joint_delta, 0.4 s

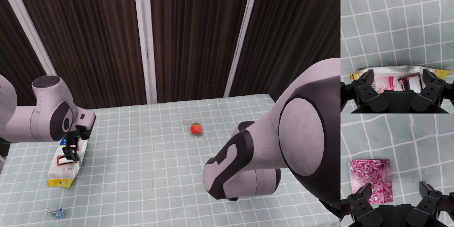R joints -2 7 1 -164 -2 171 52, 348 -253 23, 0 0 -100, -99 11 0, 80. L joints 10 13 -6 -139 6 151 49, 492 284 79, 0 2 -100, -100 9 1, 85. Camera 9 -36 809, 66 -2 -75, -4 -100 -1

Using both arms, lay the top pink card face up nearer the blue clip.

R498530500559504470494501 L508454488477460479536501
